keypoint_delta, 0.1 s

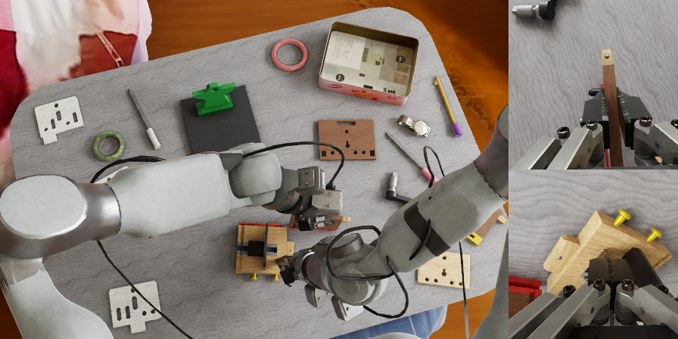R 46 1196 216, -42 88 24, -81 -24 -53, 0. L 149 1146 290, 50 87 -2, -6 0 -100, 9. Camera 1254, 0 95 33, 100 0 0

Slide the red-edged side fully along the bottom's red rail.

R505505498503501498503502498 L491501500500500506499500492
